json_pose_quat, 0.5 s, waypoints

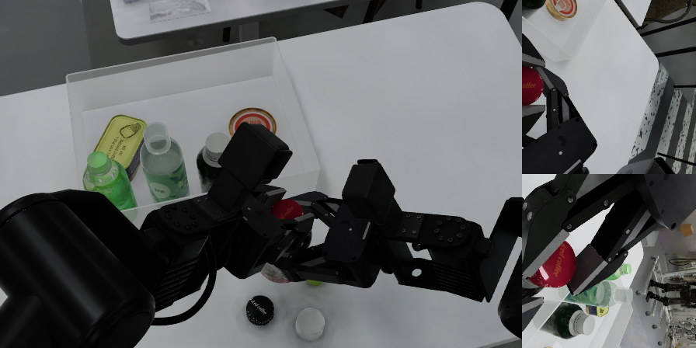R 481 -70 172, 53 73 -43, 81 -59 -1, 65. L 479 -74 224, 39 -66 -65, -86 -51 0, 38. Camera 157 35 867, 50 -12 -85, -24 -97 0
{"right": {"position": [0.481, -0.070, 0.172], "rotation": [0.245, -0.755, -0.380, -0.475], "gripper": 0.065}, "left": {"position": [0.479, -0.074, 0.224], "rotation": [0.207, 0.788, -0.450, 0.365], "gripper": 0.038}}

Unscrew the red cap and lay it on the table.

{"right": {"position": [0.482, -0.069, 0.175], "rotation": [0.246, -0.754, -0.380, -0.477], "gripper": 0.051}, "left": {"position": [0.479, -0.075, 0.242], "rotation": [0.208, 0.788, -0.450, 0.366], "gripper": 0.023}}
